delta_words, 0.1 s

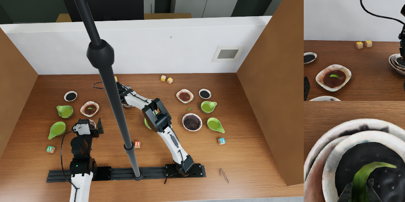R -148 928 640, -3 81 58, 100 0 5, 10. L -319 804 406, -6 8 99, 100 -2 7, 101. Camera 995, 2 83 56, 100 -2 0

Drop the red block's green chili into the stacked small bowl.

R left 1 up 1 tipaway 0 open 15 L right 0 tipaway 0
